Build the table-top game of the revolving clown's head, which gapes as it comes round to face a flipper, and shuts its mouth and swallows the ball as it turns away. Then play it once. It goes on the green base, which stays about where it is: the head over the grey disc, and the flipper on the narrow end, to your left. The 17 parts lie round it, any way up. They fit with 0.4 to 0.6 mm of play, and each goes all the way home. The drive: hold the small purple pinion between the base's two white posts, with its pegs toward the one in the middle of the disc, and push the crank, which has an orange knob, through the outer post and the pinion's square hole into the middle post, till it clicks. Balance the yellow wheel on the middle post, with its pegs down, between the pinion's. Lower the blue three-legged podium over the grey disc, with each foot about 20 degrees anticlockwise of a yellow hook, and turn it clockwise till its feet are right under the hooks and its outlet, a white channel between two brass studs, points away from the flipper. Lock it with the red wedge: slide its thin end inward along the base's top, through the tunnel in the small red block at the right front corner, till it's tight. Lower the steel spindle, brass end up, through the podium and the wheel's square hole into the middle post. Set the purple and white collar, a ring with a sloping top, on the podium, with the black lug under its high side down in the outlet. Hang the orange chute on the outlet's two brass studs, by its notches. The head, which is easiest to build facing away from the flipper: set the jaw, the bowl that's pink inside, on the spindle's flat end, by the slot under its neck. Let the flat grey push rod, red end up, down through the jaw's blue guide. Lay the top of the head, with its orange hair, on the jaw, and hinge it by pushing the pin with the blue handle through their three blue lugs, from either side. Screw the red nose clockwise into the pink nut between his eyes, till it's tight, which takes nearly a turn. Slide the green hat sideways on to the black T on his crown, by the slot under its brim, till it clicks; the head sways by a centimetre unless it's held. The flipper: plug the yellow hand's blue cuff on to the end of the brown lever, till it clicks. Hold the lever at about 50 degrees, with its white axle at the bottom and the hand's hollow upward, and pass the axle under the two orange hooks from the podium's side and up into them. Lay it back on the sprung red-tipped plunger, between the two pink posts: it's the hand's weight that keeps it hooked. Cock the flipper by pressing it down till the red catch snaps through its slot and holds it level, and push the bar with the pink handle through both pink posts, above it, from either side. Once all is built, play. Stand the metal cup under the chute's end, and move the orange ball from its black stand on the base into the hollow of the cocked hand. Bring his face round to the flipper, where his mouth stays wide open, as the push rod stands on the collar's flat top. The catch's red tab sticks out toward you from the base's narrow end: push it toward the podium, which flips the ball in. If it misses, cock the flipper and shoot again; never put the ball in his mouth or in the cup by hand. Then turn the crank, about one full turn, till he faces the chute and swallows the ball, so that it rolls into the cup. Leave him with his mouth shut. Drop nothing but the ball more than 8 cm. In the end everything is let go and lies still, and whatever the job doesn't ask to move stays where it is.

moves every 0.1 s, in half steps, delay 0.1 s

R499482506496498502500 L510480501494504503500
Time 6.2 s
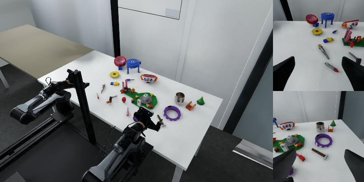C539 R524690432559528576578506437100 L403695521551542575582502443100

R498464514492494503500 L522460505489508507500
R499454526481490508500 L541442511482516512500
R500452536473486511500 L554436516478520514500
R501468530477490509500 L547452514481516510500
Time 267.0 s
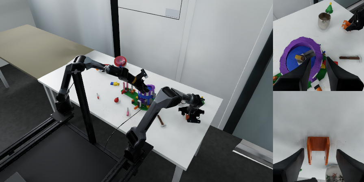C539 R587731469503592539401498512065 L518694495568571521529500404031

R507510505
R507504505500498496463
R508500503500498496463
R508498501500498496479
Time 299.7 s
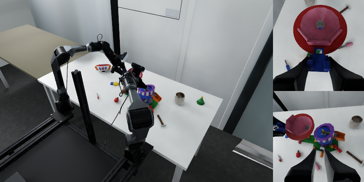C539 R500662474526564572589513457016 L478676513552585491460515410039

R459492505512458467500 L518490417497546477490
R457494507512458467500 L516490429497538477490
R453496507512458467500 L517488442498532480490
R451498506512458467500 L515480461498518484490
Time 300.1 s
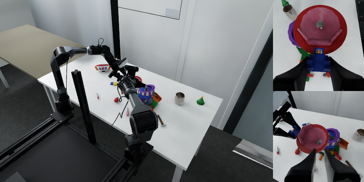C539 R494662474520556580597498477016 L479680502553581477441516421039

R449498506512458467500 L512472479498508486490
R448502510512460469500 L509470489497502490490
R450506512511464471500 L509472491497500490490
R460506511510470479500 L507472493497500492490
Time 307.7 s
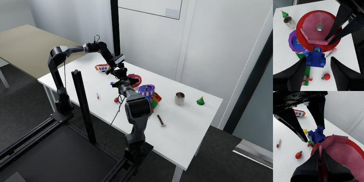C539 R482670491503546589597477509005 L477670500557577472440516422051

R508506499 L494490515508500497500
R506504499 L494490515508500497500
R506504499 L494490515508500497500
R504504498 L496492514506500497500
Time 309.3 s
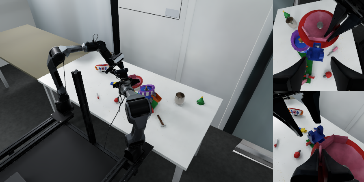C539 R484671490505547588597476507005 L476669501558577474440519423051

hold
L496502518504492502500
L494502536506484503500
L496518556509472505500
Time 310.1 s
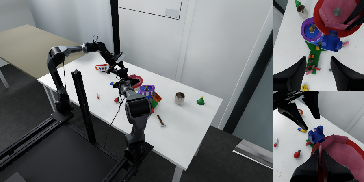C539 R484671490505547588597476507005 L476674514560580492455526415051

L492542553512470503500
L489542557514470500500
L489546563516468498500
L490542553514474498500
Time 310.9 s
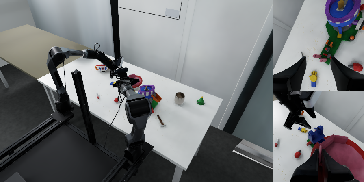C539 R483670491505547588597476508005 L473687534560575527484545412051

R524442521500518504496 L489538541522482480500
R538452537495528509496 L491538527521486472500
R547476548490536513496 L495534511520494468500
R554504555490542515496 L500528482512504463500
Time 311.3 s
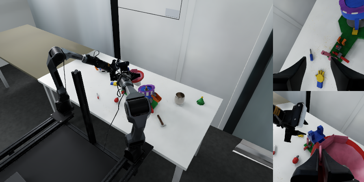C539 R488661496514549586598481495005 L471692539566563542498557418051

R558516555490544515496 L503524458507514461500
R560520555496546516496 L502520432497522459500
R564518554501546512496 L500516417490526461500
R565518550505546509496 L495510409482528464500
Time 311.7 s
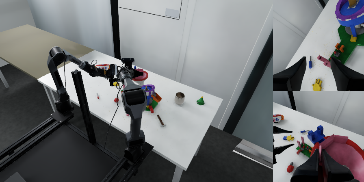C539 R496666505530555578595488472005 L471694531582545536503559419051

R565518548507546507496 L491508406479528469500
R550512534507534505496 L492506429482520480500
R545514527508528503496 L489506438482518484500
R543514525508526501496 L486506444482516486500
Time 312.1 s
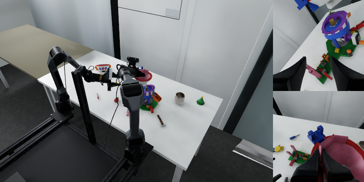C539 R504670511543555572588493453005 L471694519591535522501552414051

R542514523508524501496 L484506446481516488500
R538512519506522499496 L485508452485514490500
R529504513506516499496 L490508467489508495500
R525506507504512496496 L491508473488506497500
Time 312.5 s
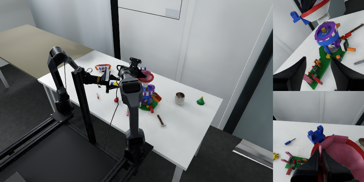C539 R508673514549554569583496444005 L469693512595529512497546411051

R522508505504510496496 L491508477488506499500
R520510504502508496496 L489510477490506499500
R518514502502508496496 L489510477490506499500
R518516500500508496496 L489508477490504499500
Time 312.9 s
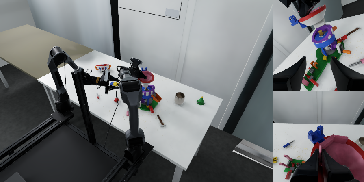C539 R508675515550553568581498442005 L469693509596528509495544410051

R518518500500506496496 L490508479490504499500
R518516498500506496496 L490508481492504499500
R516510498500504496496 L492506485494504499500
R514504498 L493508489494502501500
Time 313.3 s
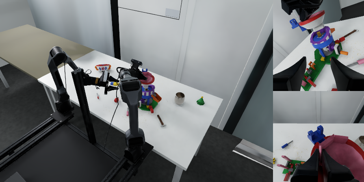C539 R509677515551553568580499440005 L468693507596526507495542409051

R512500499 L493508491494502501500
R512500499 L493510493
R512500499 L493510493
R510502499 L495508493
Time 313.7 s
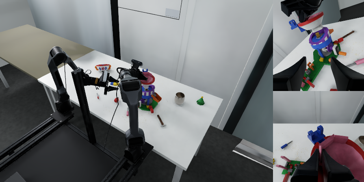C539 R510677515552552568580498440005 L468693506596526505494540409051

R506502499 L498506496
hold
hold
hold
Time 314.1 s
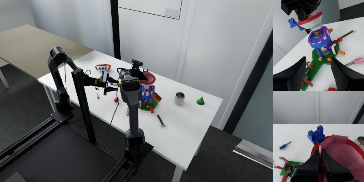C539 R511677515553552568580497440005 L468694506596527505494539408051

hold
R504512502498502498496
R507522505
R506524503
R504520500
R500516500
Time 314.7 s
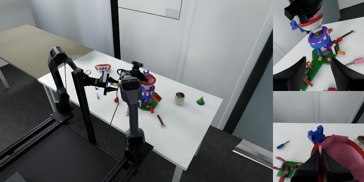C539 R512681515554552566579496439005 L468694506596527505494539408051

R500514502
R498520502
R498524500498500500496
R500528498
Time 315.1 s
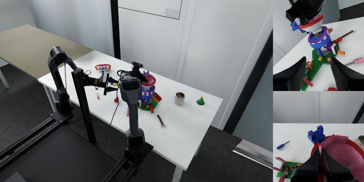C539 R512681516554551568580496439005 L468694506596527505494539408051

R500532498
R500538498494502501496
R500542498494502503496
R500544498494502503496
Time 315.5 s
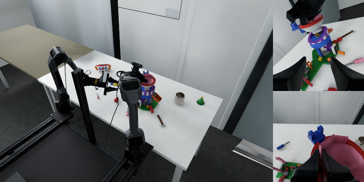C539 R511681516554549568580496440005 L468694506596527505494539408051

R500544498494502503496
R500542498492502503496
R500542498492502503496
R500542498492502503496
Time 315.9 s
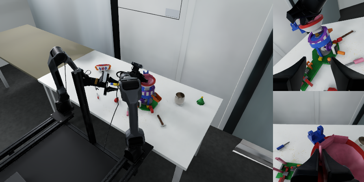C539 R511681516554549568580496440005 L468694506596527505494539408051

R500542498492502503496
R500542498492502503496
R500536498494502503496
hold
R500502496
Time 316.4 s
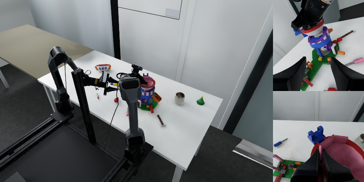C539 R511687516554551567579494440005 L468694506596527505494539408051

R500502496
R500502496
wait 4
R500496498
R500494498
R500494498500500500514
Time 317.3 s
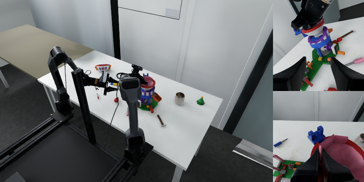C539 R511686516554552566579495439005 L468694506596527505494539408051

R500494500500500500513
R500494500500498500508
R498492502
R498492504
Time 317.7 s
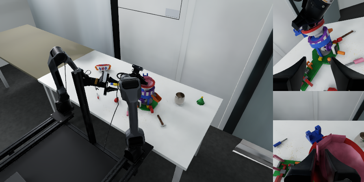C539 R512687515554552566579496438016 L468694506596527505494539408051

R498492504
R491478495
R484466486
R478456479
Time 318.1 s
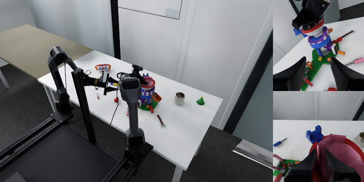C539 R512685515554553566579496439016 L468694506596527505494539408051

R478454477
R484468484
R491480491
R494488497
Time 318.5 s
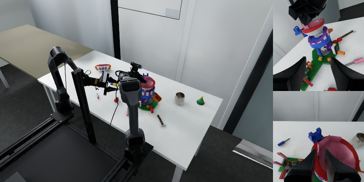C539 R509680512553553566579496439016 L468694506596527505494539408051

R496492500
R496492500
R496490500
R498492500
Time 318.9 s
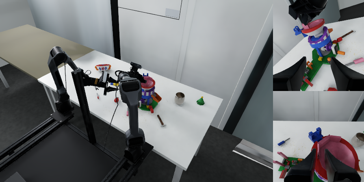C539 R509680512554553566579496439016 L468694506596527505494539408051

R498494502
R498496502
R500496502
R500496502
R500496502
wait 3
L485490504504498504500
L471480507507498507500
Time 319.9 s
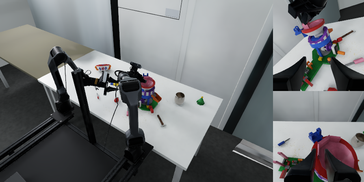C539 R509680512554552566579496439016 L467694506596527505494540408051

L470494515516498518500
L476514519525498529500
L481530528530496536500
L486528537536496536500
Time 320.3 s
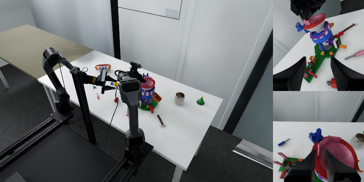C539 R509680512554552566579495439016 L462695510592539511491546412051

L488526537538498537500
L488524537536500536500
L486524535534500536500
L484524534532500538500
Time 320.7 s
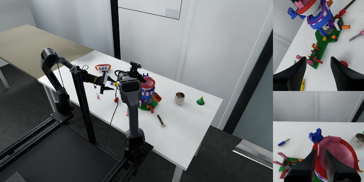C539 R509680512554552566579495439016 L459702515581554520480559422051

L480522532530502540482
L478520532528502539482
L477518527526504539492
L475518523525506541500
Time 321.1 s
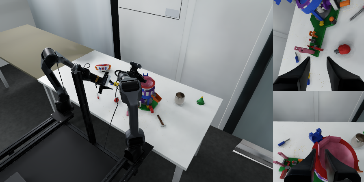C539 R509680512554552566579495439016 L455707520568568528465564431033

L472518519523508543500
L468520514521510545500
L465520510517510546500
L463518508515514548500
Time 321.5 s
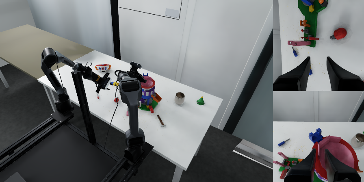C539 R509680512554552566579495439016 L449711522552579533447560440033

L462516502513516548500
L460516497509516547500
L457514493507516547500
L455512489505518547500
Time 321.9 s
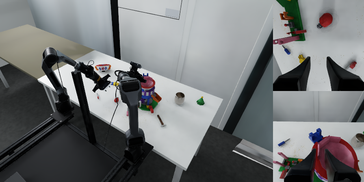C539 R509680512554552566579495439016 L443714522533588534428546448033

L453510485501520546500
L454508483498520548500
L452506480496522548500
L450506478494522548500
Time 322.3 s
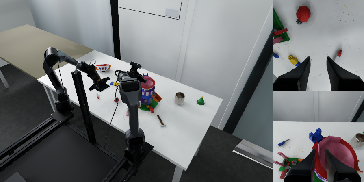C539 R509680512554552566579495439016 L435716519513594530414526457033

L452508478493522543500
L456510481494520538500
L465510486494516532500
L477512493495512522500
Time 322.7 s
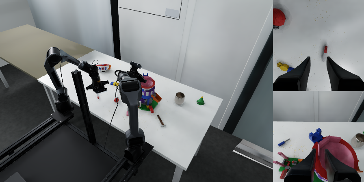C539 R509680512554552566579495439016 L428718515497597526407506465033

L486512498496508514500
L490512503499506508500
L490514503499504506500
L490516503499502506500
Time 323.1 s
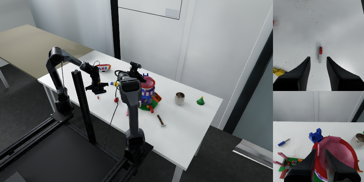C539 R509680512554552566579495439016 L427720515493597524405501468033

L487516505499504506500
L487514505499504506500
L489508505501504506500
L492504503501504506500
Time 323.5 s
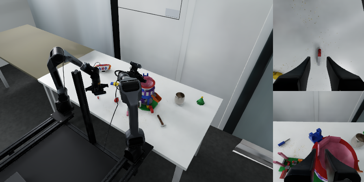C539 R509680512554552566579495439016 L426723515492597523405500468033

L494502503
L493500505
L493498505
L493498505
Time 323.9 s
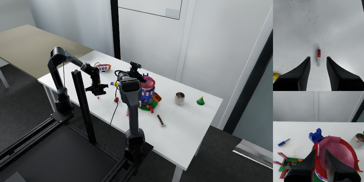C539 R509680512554552566579495439016 L426723515491597523405499468033

L495498505
L496498504
hold
hold
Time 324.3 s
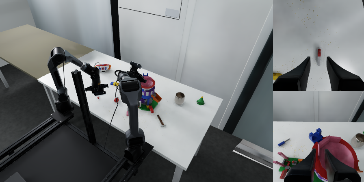C539 R509680512554552566579495439016 L426723515491597524405499469033

hold
hold
hold
hold
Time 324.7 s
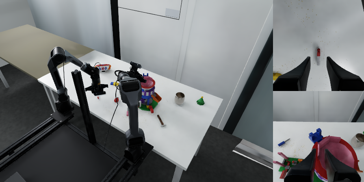C539 R509680512554552566579495439016 L425723515491597524405498469033

hold
L497516508
L492530513502502500500
L492534513
L499534510
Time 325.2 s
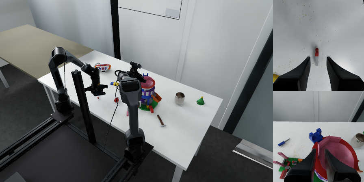C539 R509680512554552566579495439016 L423726517489596525404496471033

L501528508
L503526506
L502524504
L502516500
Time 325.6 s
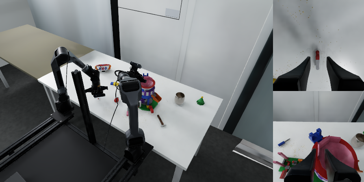C539 R509680512554552566579495439016 L424730518490596525404497472033

L502516500
L502518502
L500520502
L500516502
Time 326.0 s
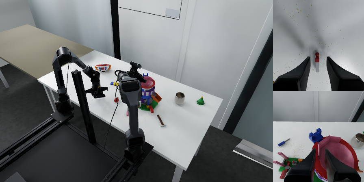C539 R509680512554552566579495439016 L423732519489596525404497472033

L502510500500498498467
L502506498500498498467
L500506498500498498483
L500504498500498498493
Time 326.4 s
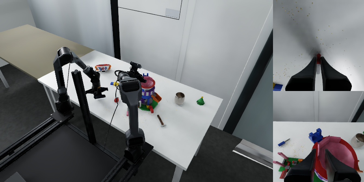C539 R509680512554552566579495439016 L423733519490596526404497471008

L500504498498498498493
L500504498498498500493
L498504496
L500504496
L498504498
hold
hold
L500502498
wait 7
R494482483 L504478502502498498493
R488464466500500504500 L509452507502496496493
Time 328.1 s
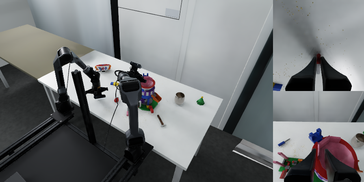C539 R508679511554552567579495439016 L423733519490596526404498471008

R497472441496496514500 L528438515508490487493
R509494423493494525500 L545428525510486479493
R515512423491492527500 L551432528513484475493
R517522425496490532500 L557434531513480471493
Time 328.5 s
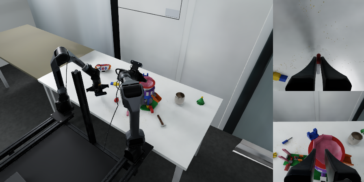C539 R509673500548557567581502441016 L428725522496596528406506467008

R513526423504486535500 L561434531514478467493
R507524438507488529500 L553444528513482473493
R502518450509492525500 L559440531514482469493
R501514458511492523500 L568434536514480463493
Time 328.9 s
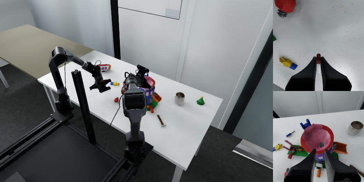C539 R512675489535561571582516445016 L435720525504594533412519456008

R499510472508494517500 L555442529512486469493
R497508488505496511500 L561438529512484465493
R494506499501498506500 L567432532513482461493
R496508502 L578422535513480455493
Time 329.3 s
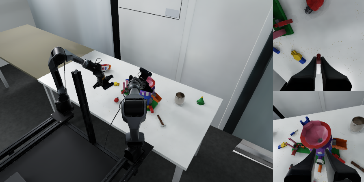C539 R512675485531561573582522448016 L443714529514592538421533448008

R496508500 L584416536514480451493
R498508500 L583412532510480449493
R498506500 L583410530508480449493
R498504500 L582408526506482448493
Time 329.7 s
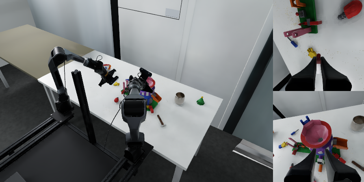C539 R512676485529561574582523448016 L455706534529585544438552441008

L580406523506482448493
L578406519504484448493
L579404517500486448493
L579406513498488447493
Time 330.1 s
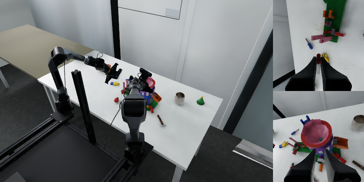C539 R512676485529561574582524448016 L466695538544576549459565436008

L577408511496488447493
L574410507492488447493
L574408503492490449493
L575408499488494448493
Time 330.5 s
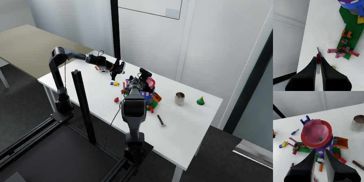C539 R512676485529561574582524448016 L477686539558565549482569430008

L573410494486496448493
L572412490484498450493
L570414488482498450493
L568416484479500451493
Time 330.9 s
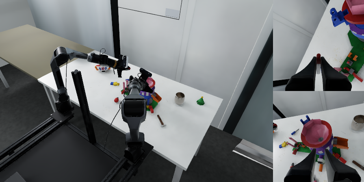C539 R512676485529561574582524448016 L488677539571554545501564423008

L567420480477502453493
L568424474475506455493
L566428469473508457493
L562434465468510460493
